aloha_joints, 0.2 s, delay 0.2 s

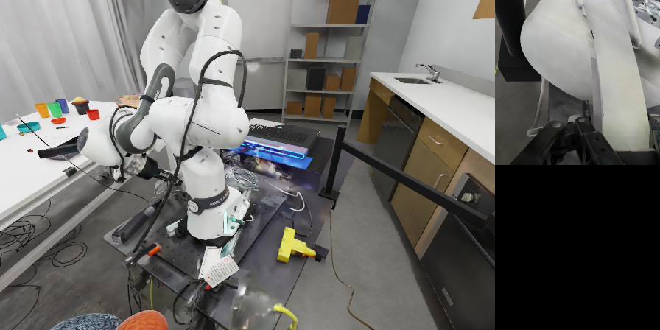R joints 11 -40 -100 -163 -81 98 -15, 86 239 76, 66 -17 -73, -6 -98 18, 45. Camera -395 -387 588, 73 45 -51, 53 -85 0
[0.187, -0.694, -1.752, -2.843, -1.413, 1.703, -0.262, 0.50]

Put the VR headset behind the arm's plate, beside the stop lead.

[0.260, -0.698, -1.831, -2.818, -1.446, 1.708, -0.205, 0.05]
